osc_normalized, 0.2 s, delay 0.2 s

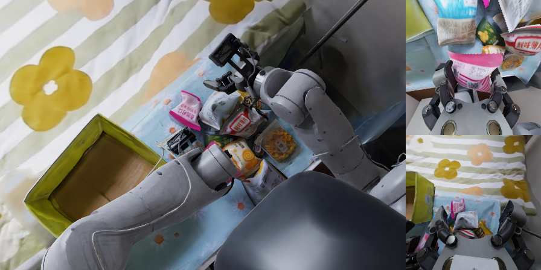R 459 -236 244, 81 14 -57, 16 -99 -1, 121. L 290 -69 116, 8 -16 -98, -3 -99 15, 81. Camera 223 29 1179, 14 -12 -98, -66 -75 0

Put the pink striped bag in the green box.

[0.000, 0.000, 0.000, 0.000, 0.000, 0.000, -1.00, 0.104, 0.103, 0.164, -0.012, -0.032, 0.021, -0.28]
